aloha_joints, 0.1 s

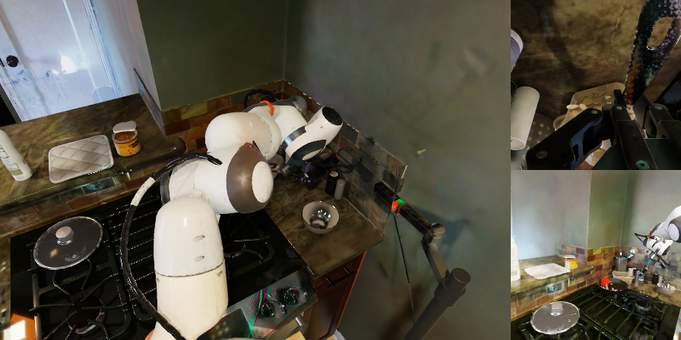R joints -22 38 -36 -91 56 122 -99, 518 -518 101, 41 11 -91, -26 96 0, 16. Camera -199 5 893, 66 -36 -66, -49 -87 -1
[-0.385, 0.658, -0.636, -1.594, 0.978, 2.126, -1.726, 0.18]

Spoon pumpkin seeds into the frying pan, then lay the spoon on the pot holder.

[-0.373, 0.608, -0.662, -1.576, 0.926, 2.075, -1.678, 0.00]
